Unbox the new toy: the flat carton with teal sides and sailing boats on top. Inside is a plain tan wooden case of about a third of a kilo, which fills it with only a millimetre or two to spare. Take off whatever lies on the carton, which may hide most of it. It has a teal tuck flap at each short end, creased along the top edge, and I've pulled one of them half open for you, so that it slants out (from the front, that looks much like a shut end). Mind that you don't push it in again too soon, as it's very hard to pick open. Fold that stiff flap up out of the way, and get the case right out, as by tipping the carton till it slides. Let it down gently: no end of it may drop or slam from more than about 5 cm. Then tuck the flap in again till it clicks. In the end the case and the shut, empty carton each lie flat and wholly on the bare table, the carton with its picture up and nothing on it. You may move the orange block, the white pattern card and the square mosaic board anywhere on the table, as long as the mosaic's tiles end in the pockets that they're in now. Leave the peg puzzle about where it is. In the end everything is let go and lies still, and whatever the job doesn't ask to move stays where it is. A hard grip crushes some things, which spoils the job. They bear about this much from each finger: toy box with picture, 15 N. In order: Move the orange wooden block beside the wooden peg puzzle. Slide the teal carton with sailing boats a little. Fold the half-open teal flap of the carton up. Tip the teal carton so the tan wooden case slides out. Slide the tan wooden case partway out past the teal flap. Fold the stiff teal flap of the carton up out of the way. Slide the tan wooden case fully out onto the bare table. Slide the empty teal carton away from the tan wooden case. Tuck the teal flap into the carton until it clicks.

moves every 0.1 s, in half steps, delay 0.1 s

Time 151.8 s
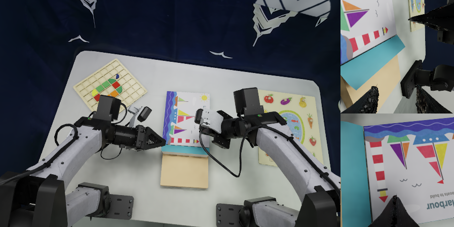C565 R530674310438576517521496598000 L498668301588547495545414477033

R496490394493472523500 L499540492509508553484
R490492396493474523500 L503544504509500555484
R486496397493476525500 L508548513512498559486
R486496407493480523500 L504548516511494555492
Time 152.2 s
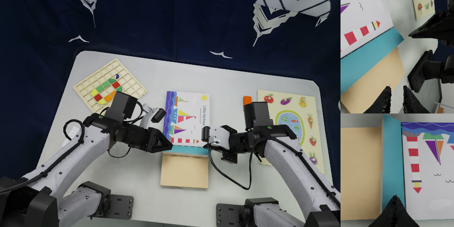C565 R530676297431572508508497600000 L506667297580559488552423463008

R485502415493484521500 L507550525513492551493
R485502429494486519500 L504558532513486549495
R485506433492488519500 L507562535512486547500
R485504448492492517500 L505558538513486541500
